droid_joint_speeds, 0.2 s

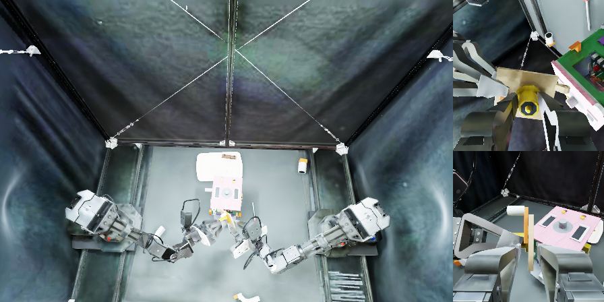R joints 27 3 22 105 -68 -60, -12 -25 238, 68 62 -39, 61 -77 -15, 18. L joints -24 5 34 101 62 175, 0 8 219, 61 -78 -16, 38 45 -81, 21. Camera -212 12 1254, 44 -1 -90, 2 -100 2

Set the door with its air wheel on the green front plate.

[0.20, -0.09, 0.01, 0.10, -0.20, -0.03, 0.72, 0.00, 0.00, 0.00, 0.00, 0.00, 0.00, 1.00]
